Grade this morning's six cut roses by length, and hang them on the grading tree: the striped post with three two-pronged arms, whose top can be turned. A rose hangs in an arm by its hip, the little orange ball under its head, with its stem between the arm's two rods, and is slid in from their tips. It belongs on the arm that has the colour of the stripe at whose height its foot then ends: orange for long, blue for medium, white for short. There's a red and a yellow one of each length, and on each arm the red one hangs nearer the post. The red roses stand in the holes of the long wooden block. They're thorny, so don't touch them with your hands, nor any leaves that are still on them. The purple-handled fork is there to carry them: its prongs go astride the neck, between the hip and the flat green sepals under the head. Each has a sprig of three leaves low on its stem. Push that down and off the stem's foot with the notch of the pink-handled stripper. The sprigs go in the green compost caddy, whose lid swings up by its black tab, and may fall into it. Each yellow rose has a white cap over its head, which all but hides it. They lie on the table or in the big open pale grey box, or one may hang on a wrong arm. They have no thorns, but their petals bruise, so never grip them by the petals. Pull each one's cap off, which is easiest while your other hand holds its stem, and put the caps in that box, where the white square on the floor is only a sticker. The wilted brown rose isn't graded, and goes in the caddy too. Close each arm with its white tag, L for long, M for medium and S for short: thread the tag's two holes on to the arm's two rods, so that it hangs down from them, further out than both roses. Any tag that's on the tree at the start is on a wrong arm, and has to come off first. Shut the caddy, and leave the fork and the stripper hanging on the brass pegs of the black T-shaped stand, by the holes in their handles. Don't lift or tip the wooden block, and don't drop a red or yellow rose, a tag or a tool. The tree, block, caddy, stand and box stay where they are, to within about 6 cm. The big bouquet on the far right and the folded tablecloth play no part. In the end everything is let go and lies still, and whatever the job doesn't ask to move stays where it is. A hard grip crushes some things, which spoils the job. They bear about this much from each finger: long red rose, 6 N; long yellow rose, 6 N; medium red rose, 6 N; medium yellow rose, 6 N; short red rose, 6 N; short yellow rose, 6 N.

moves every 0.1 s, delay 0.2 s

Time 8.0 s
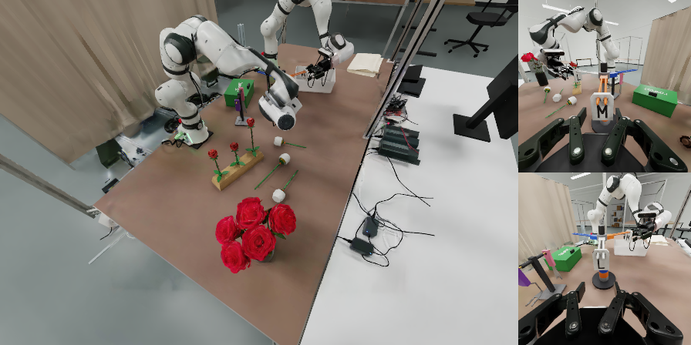C553 R525662491506541591600500493065e429567464 L566660564413526458457501590063e572581682

L500502502
L500502502
L500501502
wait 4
L499501501501500500460
L499500501501500500460
L499500501500500500460
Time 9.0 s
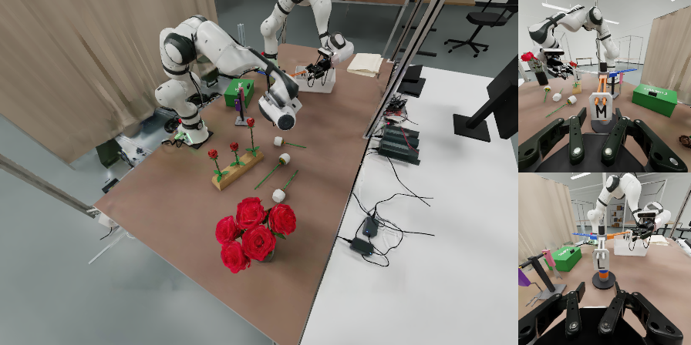C553 R525662491506541591600500493065e429567464 L566660564413527458456501590063e571580682

L500500500500500500460
L500500500500500500460
L500500500500500500460
L500500500500500500460
hold
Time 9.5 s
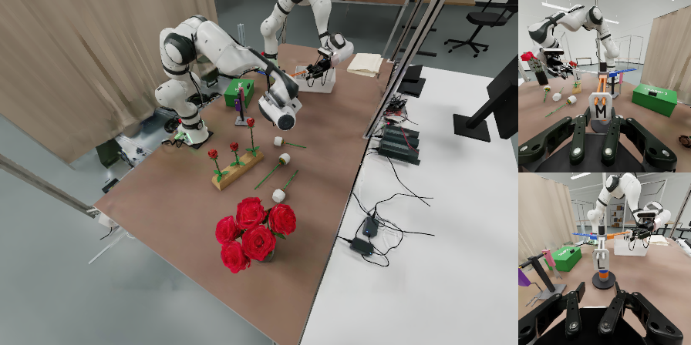C553 R525662491506541591600500493065e429567464 L566660564414527458456501590043e571580682

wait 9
L501499501
L502499502
L506499504
L510499505
L514499507
L516499509
L520499512
L524498514
